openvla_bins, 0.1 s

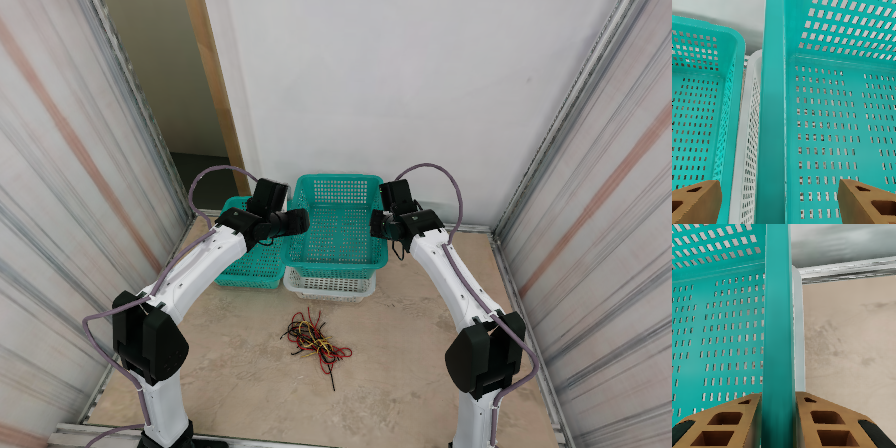R 125 5 856, -9 -1 100, 98 20 9, 13. L -121 -6 860, 22 -5 97, 97 -12 -23, 58. Camera 880, 1 -69 -72

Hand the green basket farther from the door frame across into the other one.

128 128 128 128 128 128 0 128 129 129 128 128 128 157
